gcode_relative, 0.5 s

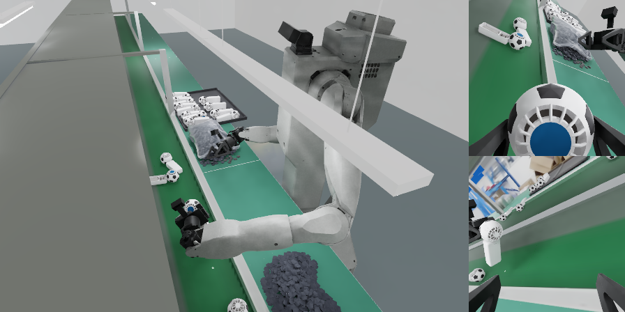R 454 -81 168, 73 66 -17, 46 -66 -59, 85. L 550 278 166, 4 -97 -23, -87 -15 47, 67. Camera 471 1087 965, -9 -82 -56, -99 11 0

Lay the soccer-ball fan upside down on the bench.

T1 G91 G1 X2.3 Y58.8 Z8.0 A12.9 B-0.4 C11.8 S84.5
T2 G91 G1 X-2.4 Y-58.9 Z33.6 A-15.8 B10.5 C7.4 S27.3
